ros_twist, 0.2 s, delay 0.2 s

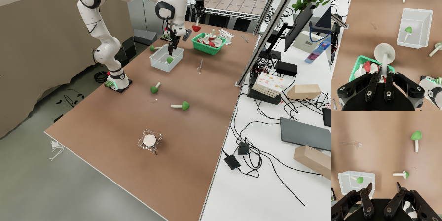R 421 -287 330, -15 5 -99, 4 -100 -6, 80. L 377 365 345, 12 -26 -96, -98 -15 -9, 19. Camera 851 -1144 874, -31 51 -80, 87 48 -2

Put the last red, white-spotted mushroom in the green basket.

right_twist: {linear: {x: 0.028, y: -0.064, z: -0.011}, angular: {x: -0.04, y: -0.17, z: 0.37}}
right_gripper: {position: 0.080}
left_twist: {linear: {x: 0.032, y: 0.141, z: -0.008}, angular: {x: 0.00, y: 0.07, z: 0.12}}
left_gripper: {position: 0.000}
